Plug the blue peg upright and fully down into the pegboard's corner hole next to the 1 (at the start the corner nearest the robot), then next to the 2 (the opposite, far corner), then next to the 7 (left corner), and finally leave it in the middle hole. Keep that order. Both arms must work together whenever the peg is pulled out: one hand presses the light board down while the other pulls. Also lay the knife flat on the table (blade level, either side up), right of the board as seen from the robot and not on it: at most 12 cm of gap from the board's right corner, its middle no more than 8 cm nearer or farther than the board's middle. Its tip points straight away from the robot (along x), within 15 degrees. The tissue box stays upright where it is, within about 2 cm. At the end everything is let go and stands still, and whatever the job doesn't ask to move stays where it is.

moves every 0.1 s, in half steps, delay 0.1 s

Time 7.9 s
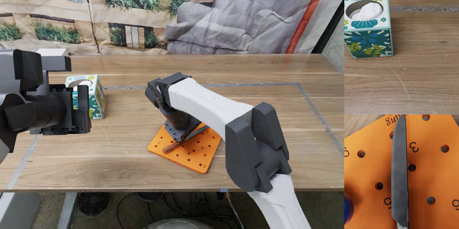C546 R503646358531591528556507417010 L437598335497565576600502503072

R527422509517482510491
R559444506513470505491
R577458510513458501491
R566462522514464503491
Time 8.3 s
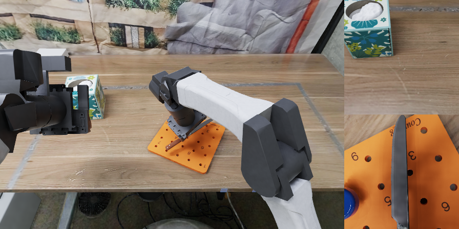C546 R507640356527591533562509422010 L437598335497565576600502503072

R565458528516460504491
R559456529518454508491
R547458518515456506491
R559456518515454506491
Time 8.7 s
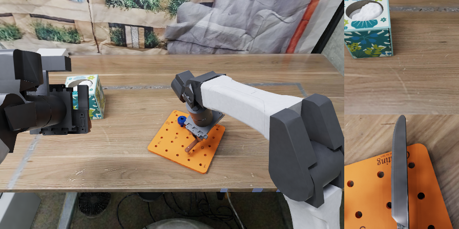C546 R522641356524590537576507435010 L437598335497565576600502503072

R563456522518450505491
R553460516515454506491
R560460516516452504491
R562462520516448504491
